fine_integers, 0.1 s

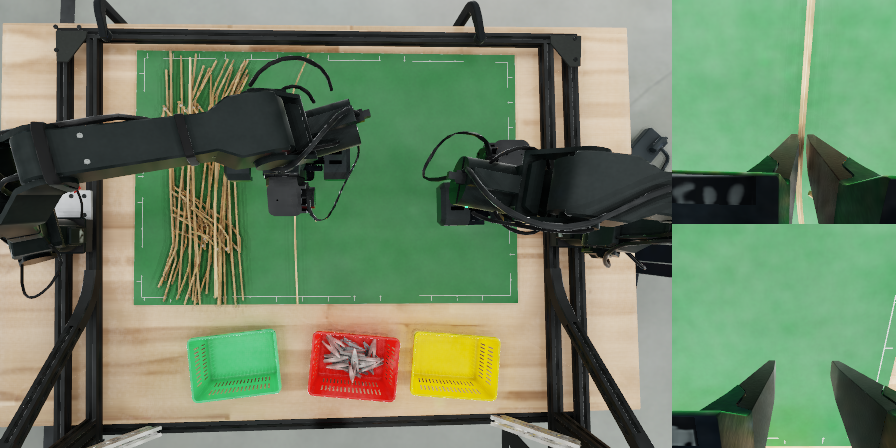R 38 -257 117, 0 -3 -100, 1 -100 3, 29. L 113 53 87, 2 -5 -100, 0 100 -5, 4. Camera 0 0 703, 2 -3 -100, -1 -100 3
3802,-25723,11705,31155,116,-18,2924,11311,5328,8696,36,31232,-773,389

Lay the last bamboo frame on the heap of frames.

3777,-25698,11681,31161,131,-26,3014,12350,12029,9889,74,31311,-113,0
